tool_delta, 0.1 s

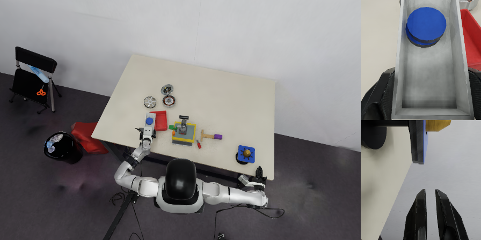R 463 1099 295, 24 9 97, 2 -100 9, 12. L -174 1110 535, 1 45 89, 99 9 -5, 60. Camera 1193, 2 88 48, 100 -2 0

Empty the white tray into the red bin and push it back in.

R500500500500500500501 L501482508508504501458
